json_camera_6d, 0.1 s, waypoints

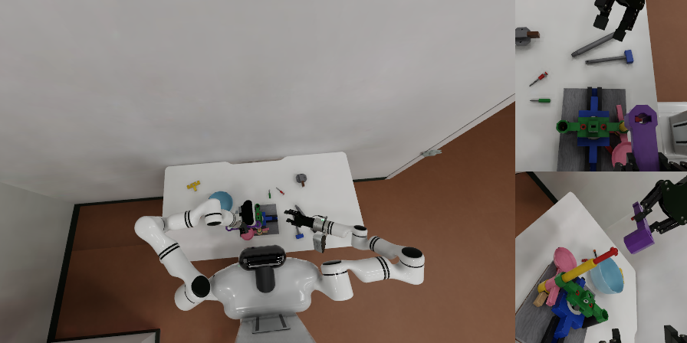R 152 221 1126, -81 -13 57, -25 -80 -54, 52. L -49 254 1081, 32 33 89, 10 92 -37, 26. Camera 1396, -1 -36 -93
{"right": {"position": [0.152, 0.221, 1.126], "rotation": [-0.523, 0.584, -0.620, -0.253, -0.802, -0.542], "gripper": 0.052}, "left": {"position": [-0.049, 0.254, 1.081], "rotation": [0.944, -0.206, -0.258, 0.098, 0.922, -0.375], "gripper": 0.026}}

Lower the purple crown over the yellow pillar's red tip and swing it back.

{"right": {"position": [0.160, 0.222, 1.126], "rotation": [-0.524, 0.585, -0.619, -0.257, -0.802, -0.540], "gripper": 0.053}, "left": {"position": [-0.043, 0.260, 1.081], "rotation": [0.957, -0.174, -0.234, 0.081, 0.929, -0.360], "gripper": 0.000}}
